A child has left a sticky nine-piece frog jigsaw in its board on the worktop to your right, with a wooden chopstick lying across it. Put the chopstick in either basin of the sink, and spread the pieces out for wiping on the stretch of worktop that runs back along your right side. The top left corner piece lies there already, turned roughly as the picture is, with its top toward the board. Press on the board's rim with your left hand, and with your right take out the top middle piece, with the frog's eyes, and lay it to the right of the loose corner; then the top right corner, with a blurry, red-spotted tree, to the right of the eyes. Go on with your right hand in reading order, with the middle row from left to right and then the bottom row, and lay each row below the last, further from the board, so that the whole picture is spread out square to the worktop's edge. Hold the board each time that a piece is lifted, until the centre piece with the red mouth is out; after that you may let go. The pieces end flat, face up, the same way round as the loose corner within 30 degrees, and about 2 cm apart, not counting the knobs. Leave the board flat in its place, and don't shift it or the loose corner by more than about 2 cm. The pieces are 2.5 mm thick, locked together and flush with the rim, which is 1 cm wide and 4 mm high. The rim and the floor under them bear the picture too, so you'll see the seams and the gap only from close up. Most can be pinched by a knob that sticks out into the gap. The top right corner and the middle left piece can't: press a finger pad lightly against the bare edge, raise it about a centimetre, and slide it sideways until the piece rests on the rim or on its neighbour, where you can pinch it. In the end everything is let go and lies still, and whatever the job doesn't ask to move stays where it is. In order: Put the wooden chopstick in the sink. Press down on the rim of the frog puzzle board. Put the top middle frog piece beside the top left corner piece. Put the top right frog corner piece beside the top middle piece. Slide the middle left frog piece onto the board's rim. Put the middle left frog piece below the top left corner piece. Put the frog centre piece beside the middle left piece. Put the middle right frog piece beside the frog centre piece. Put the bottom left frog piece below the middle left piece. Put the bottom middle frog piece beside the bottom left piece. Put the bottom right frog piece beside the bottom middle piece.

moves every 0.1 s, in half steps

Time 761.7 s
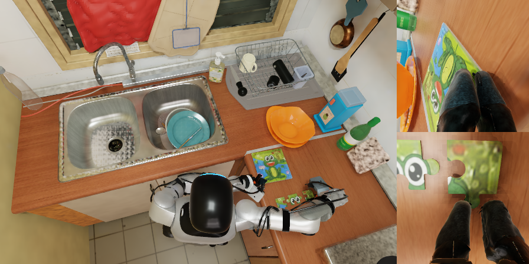C562 R629747304499599511597498526012e591684279 L583747325590541516470584454000e498721316

R500506500 L453580516490492534500
R500512500 L453580516490492534500
R499510498500500500514 L453580516490492534500
R500504500500500500510 L453580516490490534500
R500500500500500500506 L453580516490490534500
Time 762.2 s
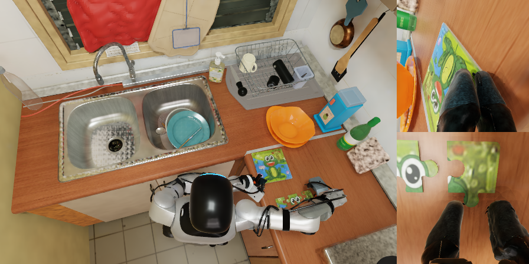C562 R629748304499599511596498526022e591685280 L583747325590541516470584454000e498721316

L453580516490490534500
L453580516490492534500
L453580516490492534500
R499480498 L453580516490492534500
R499460498 L453580516490490534500
R486462515496484498506 L453580516490490534500
R469478529495468496506 L453580516490492534500
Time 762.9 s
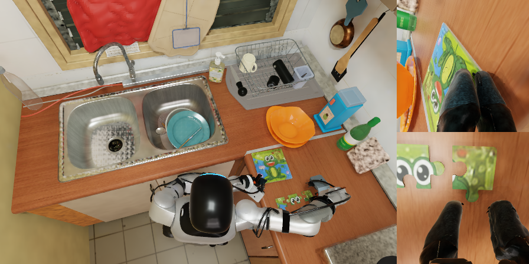C562 R627743305498599511595498530025e591684278 L583747325590541516470584454000e498721316

R456488542493456497500 L453580516490492534500
R455488544495454496500 L453580516490492534500
R454488546495452496500 L453580516490490534500
R452486550495450496500 L453580516490490534500
R454486549495450496500 L453580516490492534500
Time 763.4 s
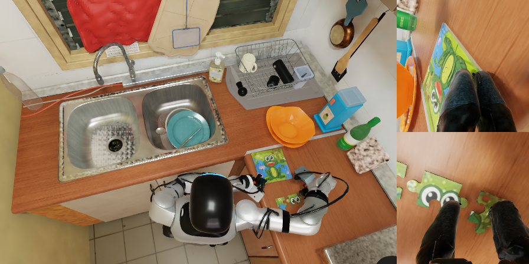C562 R617742314496600504580500560027e591683279 L583747325590541516470584454000e498721316

R453486552495452496500 L453580516490492534500
R453486552498452497500 L453580516490490534500
R453486552498452497500 L453580516490490534500
R454488549498450497500 L453580516490492534500
R452490550498450497500 L453580516490492534500
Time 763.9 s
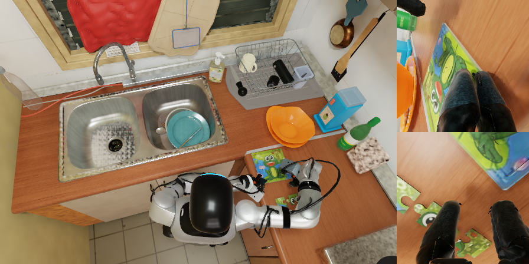C562 R607741324496600498555504583027e591684284 L583747325590541516470584454000e498721316

R453492552498450497500 L453580516490492534500
R452494553498452497500 L453580516490490534500
R453496552498452497500 L453580516490490534500
R453496552501452497500 L453580516490492534500
R453496552501452497500 L453580516490492534500
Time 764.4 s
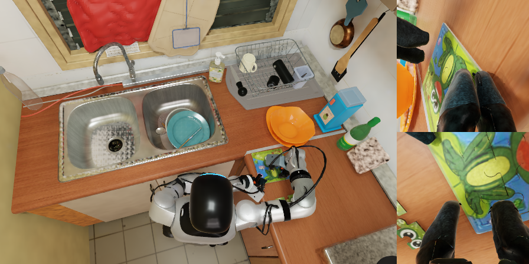C562 R597742334498600492523508597027e590685293 L583747325590541516470584454000e498721316

R453494552501452497500 L453580516490492534500
R453494552499452498500 L453580516490490534500
R458492549501456497500 L453580516490490534500
R470492538502470499500 L453580516490492534500
R477494533503476498500 L453580516490492534500
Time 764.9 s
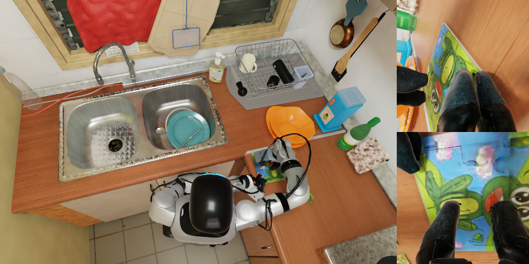C562 R588743342502599488495512599027e588686302 L583747325590541516470584454000e498721316

R477496530503478498500 L453580516490492534500
R479498529503478498500 L453580516490490534500
R484496523504484499500 L453580516490490534500
R490498517504488499500 L453580516490492534500
R492504513504492499500 L453580516490492534500
